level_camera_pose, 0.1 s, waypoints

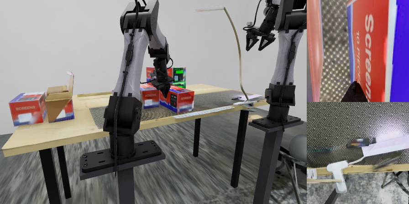R 548 -48 945, -17 89 43, 93 0 37, 94. L 59 188 836, 16 95 28, 88 -26 39, 0. Camera 254, 0 26 97, 100 0 0
R637488486483589543593500537094 L515547459516595528588474539000

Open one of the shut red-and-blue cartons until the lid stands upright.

L518547456519595524589473538000
